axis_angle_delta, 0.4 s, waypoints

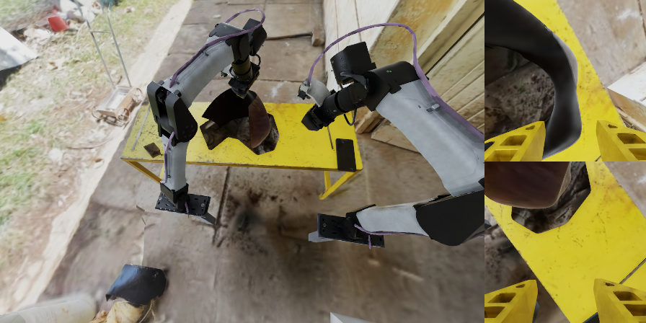R 287 -119 237, 32 40 -86, 85 -51 9, 45. L 426 108 207, 36 -1 -93, 84 -44 33, 40. Camera -116 -9 707, 42 15 -90, 17 -98 -8

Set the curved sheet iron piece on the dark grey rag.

right position: 0.0 0.0 0.0; gripper: 4.5
left position: -6.0 1.7 6.2; rotation: -0.49 -0.87 -0.03 6.5; gripper: 4.8
